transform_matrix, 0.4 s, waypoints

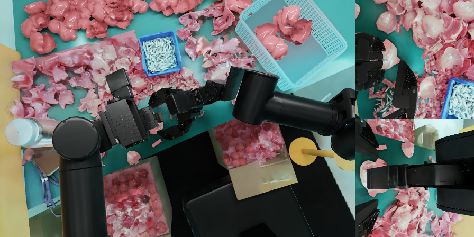R 530 208 30, 3 80 -60, 100 -4 1, 77. L 529 209 48, 2 -14 -99, -3 -99 14, 3. Camera 452 155 752, 8 -3 -100, -40 -91 0
right matrix: 0.020 0.999 0.035 0.530 0.600 -0.040 0.799 0.208 0.800 0.005 -0.600 0.030; gripper: 0.077
left matrix: 0.999 -0.033 0.024 0.529 -0.029 -0.989 -0.143 0.209 0.028 0.142 -0.989 0.048; gripper: 0.003

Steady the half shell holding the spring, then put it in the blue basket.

right matrix: 0.024 0.999 0.032 0.530 0.601 -0.040 0.798 0.218 0.799 0.000 -0.601 0.014; gripper: 0.054
left matrix: 0.999 -0.033 0.025 0.530 -0.030 -0.990 -0.141 0.210 0.029 0.140 -0.990 0.047; gripper: 0.000
